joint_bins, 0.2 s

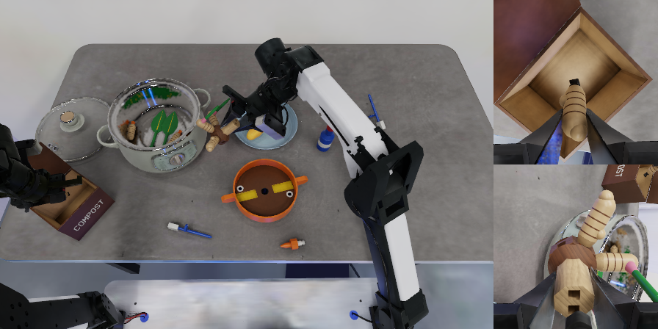R joints 29 132 134 -70 -43 -142, 402 40 179, -11 71 -70, 9 70 70, 26. L joints 27 81 67 -65 2 16, 248 423 129, 16 6 -99, 19 -98 -3, 18. Camera -3 3 739, 47 0 -88, -2 -100 0

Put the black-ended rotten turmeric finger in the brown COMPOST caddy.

128 128 128 128 128 128 0 130 130 122 136 129 128 0
